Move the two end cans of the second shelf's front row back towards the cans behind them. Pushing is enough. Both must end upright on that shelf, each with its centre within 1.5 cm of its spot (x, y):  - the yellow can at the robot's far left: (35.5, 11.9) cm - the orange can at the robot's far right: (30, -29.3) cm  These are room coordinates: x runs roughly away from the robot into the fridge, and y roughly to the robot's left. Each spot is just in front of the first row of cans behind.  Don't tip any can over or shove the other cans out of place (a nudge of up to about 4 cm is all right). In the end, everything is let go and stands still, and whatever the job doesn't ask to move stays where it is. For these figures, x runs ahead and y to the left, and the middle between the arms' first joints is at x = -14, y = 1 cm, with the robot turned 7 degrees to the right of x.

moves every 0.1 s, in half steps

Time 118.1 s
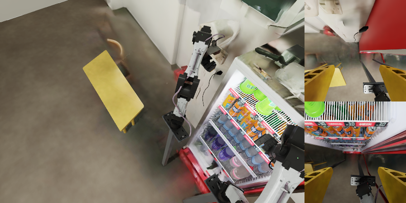C558 R628683299542587524551499414094 L579686432542589519547497412094

R502508499501500498488 L497506495501500498487
R506518495501502498488 L495510488501500496487
R511540491504504493482 L490524470507500490481
R519554487507506490487 L485524454513502483487
R520564481506506487482 L485526433515502477482
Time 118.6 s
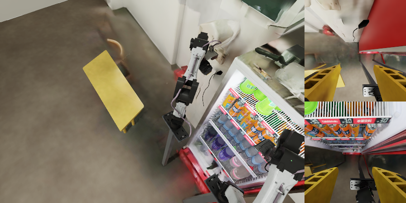C558 R630691298545586524548499412067 L577694428544587521547497412066

R524566482504506487488 L492530429516504476487
R524560484504504487495 L497534432511506476494
R527558485504504487488 L507538435509504478486
R529558488505504485488 L517542438509502478487
R528560490504502487494 L522544435507500477494
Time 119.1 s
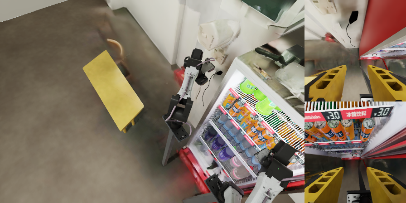C558 R636706295554580526544499410047 L576704416554579529546501411044

R528560490502502486487 L533544431504496480487
R531558493505502485487 L539542432503490482487
R531558495505500485494 L536544436503484484494
R533562495505500485500 L529546444502476488500
R535566496505500483500 L526548447499470489500
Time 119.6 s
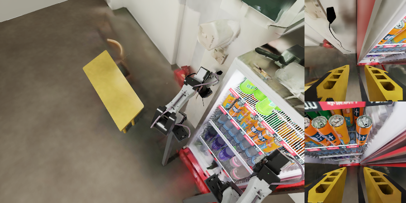C558 R644719294564572527540499408034 L586713400563571532545500411031

R530558497505498485500 L519540464500468492500
R530556497504498487500 L516540469500462492500
R533554502505498483500 L519542472505460491500
R527546502504496487500 L514536481505462491500
R521544500503496490500 L516536488507462490500
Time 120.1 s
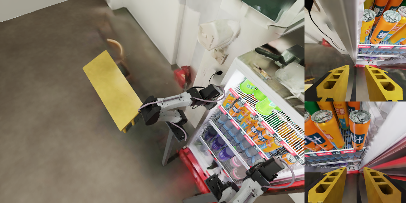C558 R651731293573562529538498407034 L593723388563568538553499415031

R525536501503496489500 L525536487510464486500
R524540503503496490500 L527542481510466488500
R520542502502496492500 L531550488509466490500
R520538504502496492500 L539546497510468486500
R518534503502496492500 L540546498512472487500
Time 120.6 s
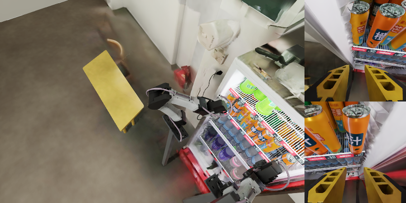C558 R657738294578555531538498407034 L604734382562562548562499421031

R521534506503496490500 L541548510514476488500
R525538506505496491500 L541550523515480486500
R513528504 L520536525512486493500
R511528505501496498500 L512532531516490496500
R520514510503496490500 L520522537515492492500
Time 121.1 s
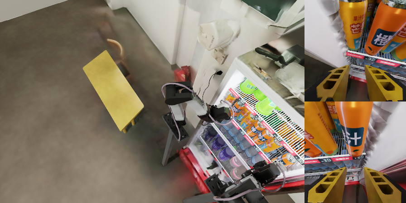C558 R662744295581548533538499408034 L614742383565552556567495426031

R519516508502498492500 L514524536516494496500
R513520504501498498500 L506526535516496503500
R515512507501498496500 L509516532516498501500
R517506507504498495500 L508514530514498502500
R512504508 L502512521511500503500
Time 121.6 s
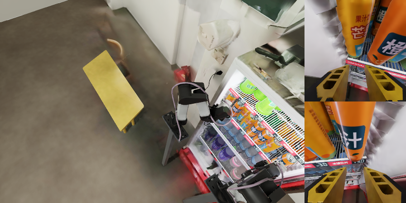C558 R666747296583545533538498408034 L618746389566546560569497427031

R510502507501498496500 L501510519510500503500
R512496508502498494500 L504508516510500501500
R514496508502498492500 L506508516508500502500
R514496508504498495500 L504508516508500502500
R512498508 L504504514506500500500
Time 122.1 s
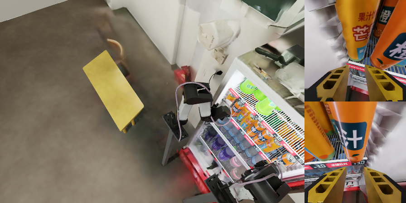C558 R667748297583544534538498408034 L620747392566542562569498428031

R514492508504498495500 L505504510506502500500
R514486508504498493500 L502504507
R513488506502498494500 L498502506
R513486506502498494500 L499500504
R513486506502498494500 L499498504
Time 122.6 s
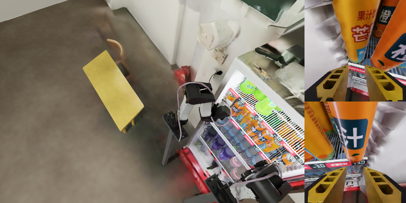C558 R667749297583544534538498408034 L621747392567541562569499427031

R512486508504498495500 L499498504
R512486508504498495500 L499498504
R513486506504500495500 L499498504
R513484506504500495500 L499498504
R513484506504500495500
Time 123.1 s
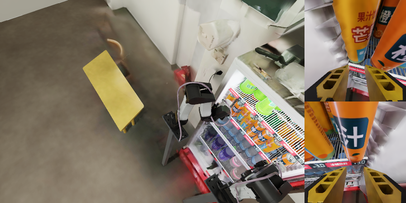C558 R667749297583544534539498408034 L621747393567541562568499427031

R513484506504500495500
R513484506504500495500
R513484506504498495500
R513484506504500495500
R512484508504498495500
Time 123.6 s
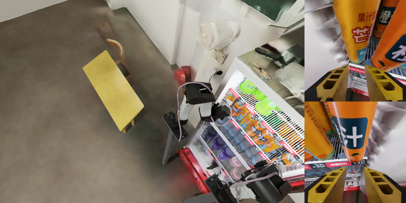C558 R667749297583544534539498408034 L621747393567541562568500427031

R512484508504498495500
R512484508502498494500
R512484508504500495500
R512484508504500495500
R513484506502500494500
R513484506502500494500
R512484508502500494500
R512484508504500495500
R513484506504500495500
R513484506504500495500
R512484508504498495500
R516484509505500491500 L501502504500496500500
R522486511505500489500 L504502507502494499500
R531494514505500489500 L514500517504488495500
R540498518505500489500 L522498525507484492500
R549496523505500489500 L533492529507488490500
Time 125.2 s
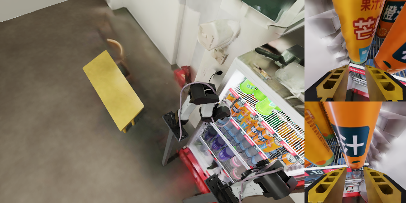C558 R672749299586538535538499408034 L622750395564540565571501429031

R548498527503498490500 L537490528508494488500
R548496529502496492500 L541490525507506492500
R549494532502494492500 L542494521507516496500
R548492533504490493500 L545494518507524498500
R548492535504488493500 L549494517506526500500
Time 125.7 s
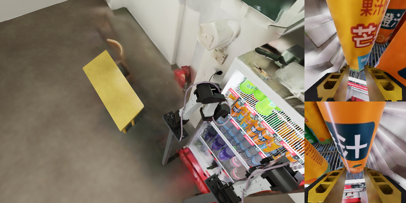C558 R680750304586535537540499408034 L628750398571534561565499424030

R546492535504488493500 L551496518506526500500
R546492535502488492500 L553492518505524497500
R532492526502490494500 L542492513503518497500
R528494525501492496500 L538490512504514495489
R527496523501494496500 L538488513504510495489
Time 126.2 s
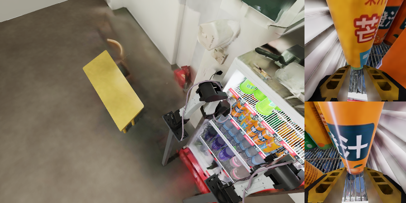C558 R687749308585532541544499410034 L634751400579533552555500417022

R530496524 L537490517504508495495
R523496522 L529488515504504495500
R520496518 L527488514504504495490
R520498517 L525488514504502495490
R521498519 L527488514504502495500
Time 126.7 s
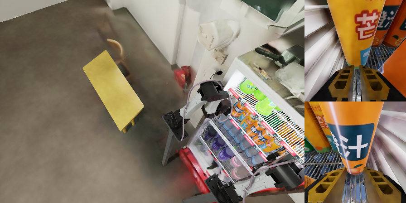C558 R690749310585531542544499410034 L637751401580533550552500415010

R518498516 L525486514
R516498515 L523486513
R514498515501498496500 L521486513502502494500
R512498514 L520486510
R509498513 L518488510
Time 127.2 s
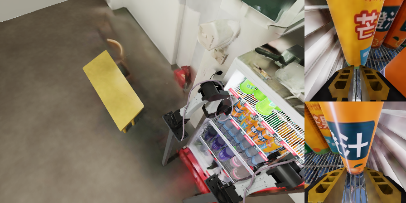C558 R692750311585531542544499410034 L639751401581532549551500414010

R507496512 L515488511
R507494512 L514488510
R507494512 L514486510
R507494512 L514486510
R507492512 L514486510
R507492512 L514486510
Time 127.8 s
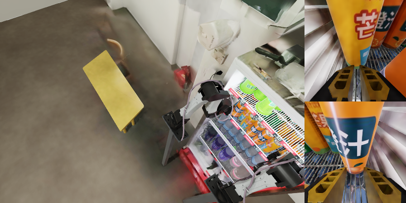C558 R692750311585532542545499410034 L639751401582532548551500414010

R507492511 L514486510
R507492511 L512488510
R505492510 L510490509
R505492510 L507492506
R505492510 L507494506
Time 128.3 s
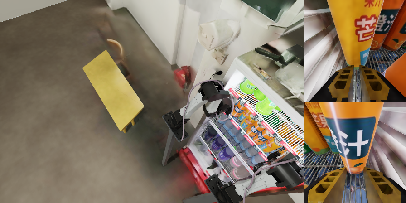C558 R692750311585531542545499410034 L640750402582531548551500414010

R505492510 L505494506
R505492510 L505494506
R505492510 L505494506
R504494507 L505494506
R503494505 L505494506
R501496502 L505494506
R501496502 L505494506
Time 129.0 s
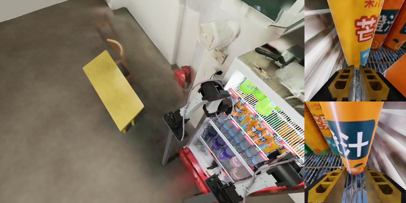C558 R693750312585531543545499411034 L641750402582531548551500414010

R501496502 L505494506
R501496502 L503496505
L501496502
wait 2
L501498504
R492498493499500502500 L492498500
R483500487 L481498494499498502500
R457498470498500506500 L457496483496498505500
R432496454495500509500 L432494469495498509500
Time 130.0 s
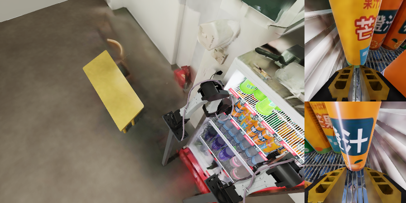C558 R691750312585531543545499411034 L640750401582531548550500414010

R439492459495500509500 L435492472496496507500
R439490461495500509500 L433486472494494507500
R428494455494502513500 L427488465493494510500
R416496452493502517500 L420482461493494510500
R415484456493502517500 L423474458491492508500
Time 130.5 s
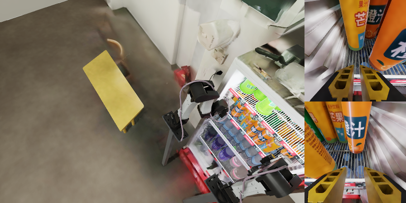C558 R676747305581540542546499411034 L626748394579542545549501413010

R415480462493502517500 L424472454491492510500
R436480470495502509500 L443474462493494504500
R439478481495502509540 L456466458491496502540
R434490482493504515540 L455474455491498508540
R449488482495506509537 L467472463494498500540
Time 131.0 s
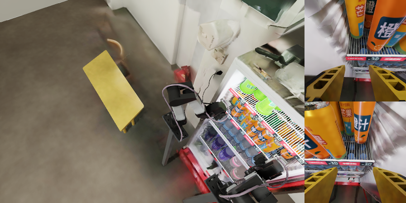C558 R663741302577549542549498413079 L614744386573552545551503414055

R457482485498510508520 L479458466493498496540
R448492484493510515509 L472464467493496504533
R455476491497510511500 L475456474494492500514
R473456498501512504500 L491448468492496493500
R487462496503512503500 L495458475493496494500
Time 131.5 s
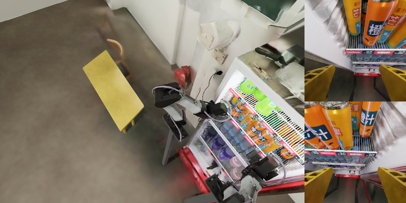C558 R652738302571558540551496414093 L609738380568559543551503414094

R492474493503514503500 L496470480493496494500
R497488489503512503500 L500480485496498493500
R501494490504510501500 L502486488498500493500
R503496489502510501500 L501490490
R502498488502508501500 L501490490
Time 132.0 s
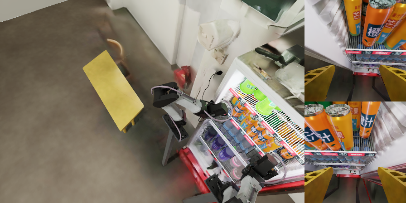C558 R651736302572558538549497413093 L609737379568559543553502415094

R501498490502508501500 L501490490
R501498490502508501500 L502490488
R501498490501508502500 L502490488
R501498490501508502500 L500492492
R500498492501506502500 L500494494
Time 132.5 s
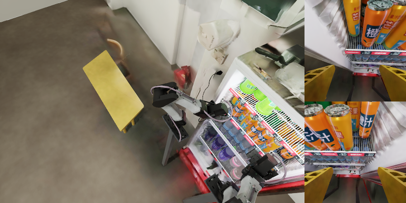C558 R651735302572558538548497413093 L609736379569558543552501415094

R502498492502506501500 L500494494
R500498492502506501500 L500494494
R500498492502506501500 L500494494
R500498492502506501500 L500494494
R500498492502506501500 L499496496
R500498492502506501500
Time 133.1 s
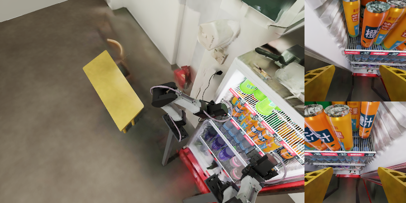C558 R651735302572558538548497412093 L609735378570558543552501415094

R500498492502506501500
R500500492501506502500
R500504494
R501502496
hold
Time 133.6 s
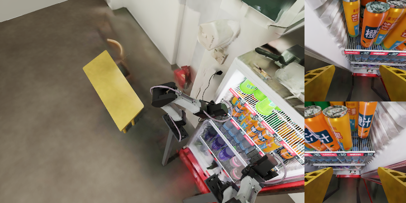C558 R651735302573558537547498412093 L609735378570558543552500415094

hold
hold
hold
hold
hold
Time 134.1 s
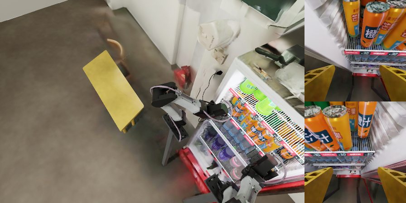C558 R651735301573558537546498411093 L609735378570558543552500415094

hold
hold
hold
hold
hold
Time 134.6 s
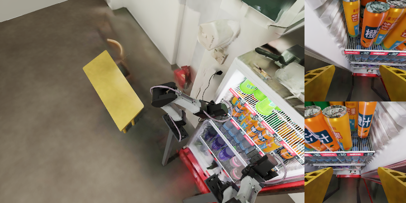C558 R651735301573558537546498411093 L609735378570558543552500415094

hold
hold
hold
hold
hold
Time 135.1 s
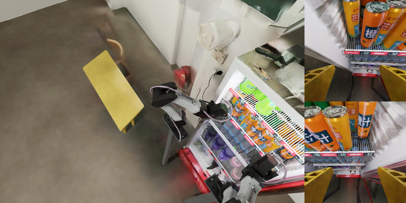C558 R651735301573558537546498411093 L609735378570558543552500415094

done
